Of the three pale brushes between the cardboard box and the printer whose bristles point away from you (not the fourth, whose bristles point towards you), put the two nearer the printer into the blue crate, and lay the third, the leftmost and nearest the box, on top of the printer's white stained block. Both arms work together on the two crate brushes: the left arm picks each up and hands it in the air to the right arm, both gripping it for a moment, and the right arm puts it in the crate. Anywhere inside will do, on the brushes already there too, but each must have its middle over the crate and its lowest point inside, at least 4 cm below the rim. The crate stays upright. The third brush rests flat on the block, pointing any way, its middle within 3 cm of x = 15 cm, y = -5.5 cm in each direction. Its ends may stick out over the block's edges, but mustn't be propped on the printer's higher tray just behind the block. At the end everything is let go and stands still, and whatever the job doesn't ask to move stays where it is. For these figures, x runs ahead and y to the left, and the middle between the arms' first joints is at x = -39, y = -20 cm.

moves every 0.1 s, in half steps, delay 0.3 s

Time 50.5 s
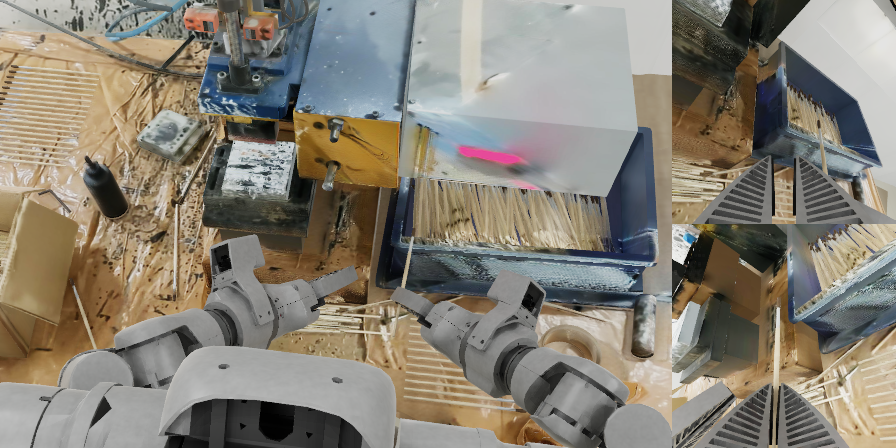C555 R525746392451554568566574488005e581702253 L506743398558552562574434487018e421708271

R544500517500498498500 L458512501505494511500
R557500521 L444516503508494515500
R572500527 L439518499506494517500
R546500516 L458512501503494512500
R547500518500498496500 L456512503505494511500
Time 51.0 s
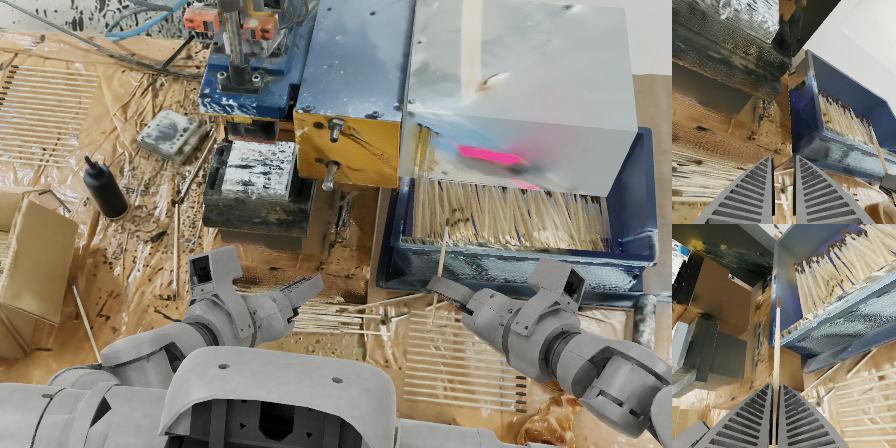C555 R539746397451555568567574489005e588700258 L493748398548557567582444488018e416705266

R555500523 L444516503508492513500
R570498532501498496500 L440518501506492515500
R547496520 L462512499503496512500
R547498524501496492500 L458512501503494512500
R557500533501494490500 L444516503506492513500
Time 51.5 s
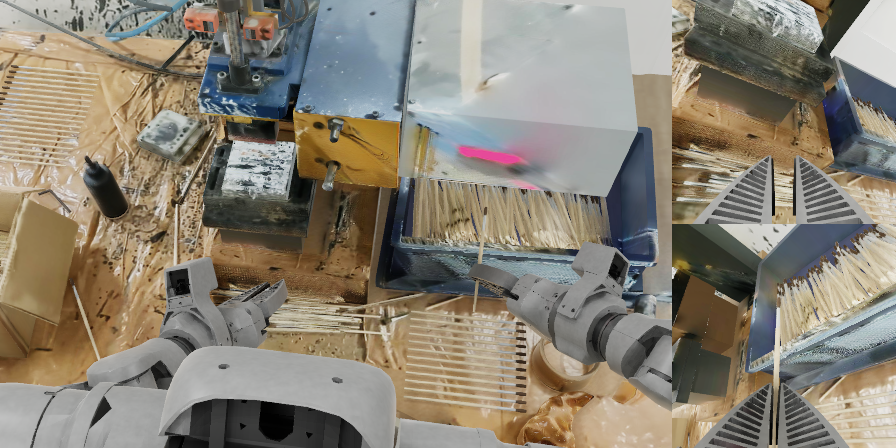C555 R551747402451556567568572489005e594698264 L482752399538558572589455490018e411701262

R568502542500494488500 L438520502506490515500
R548500528501496490500 L460516499503494510500
R544498533500494486500 L460516499503494508500
R549502540500492482500e520486560 L444518501505492511500
R563496555501490480500e521482572 L436522500506490513500
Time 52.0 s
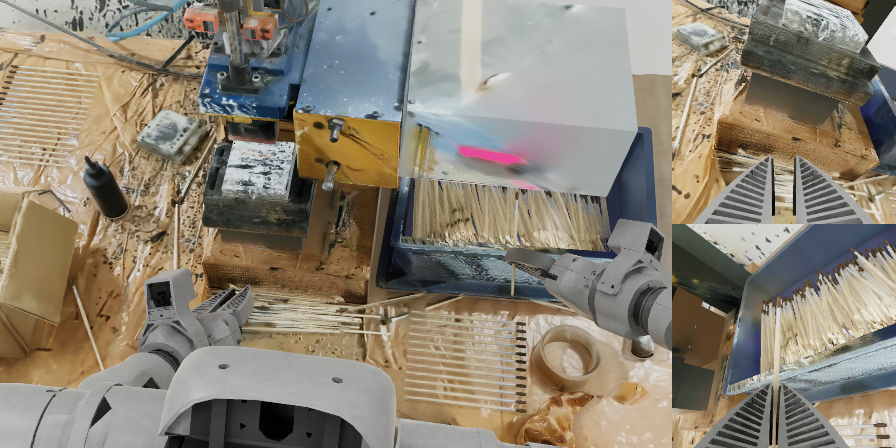C555 R566747409452558566572569491005e601695275 L468756399526560576594466494018e408697258

R541494539502492488500 L458514499503492510500
R542490543504492483500 L456516499503490510500
R544500549501490476500 L440520501503488512500
R547492557501488474500 L436524500503488512500
R546486561503488475500 L432522500505486511500
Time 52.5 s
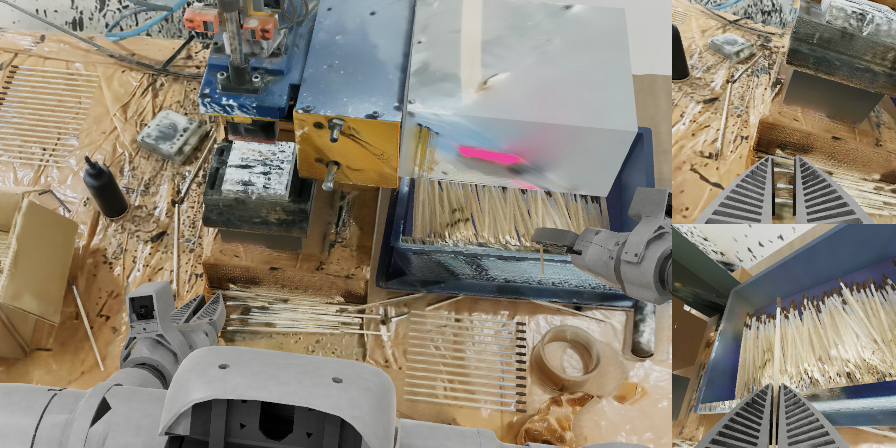C555 R576748418456564562581559497005e605691287 L457761399515559579597475500018e406695255

R544486561503488473500 L428524501505484511500e518498484
R539486558503490475500 L434524500503484510500e519502488
R537488558503488475500 L436522500503484510500
R538496560503486473500 L428522503505484511500
R533492558503488477500 L434520502505484509500
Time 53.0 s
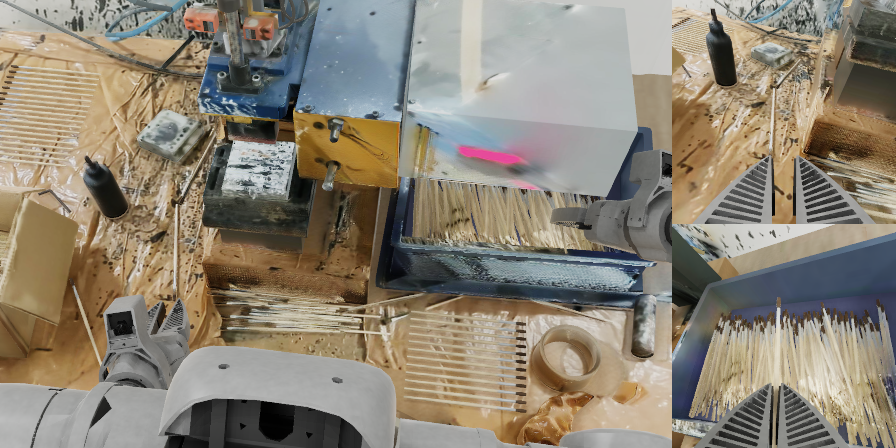C555 R584750428463573558590543504005e607686302 L442766399502557582598485509018e408694253

R524512549504492481500 L434518502503484508500
R517542540502492484500 L432518504505484509500
R508554533502492488500 L434516504505486509500
R505526526503496494500 L460510503503490506500
R502524516503498496500 L466506504503492506500
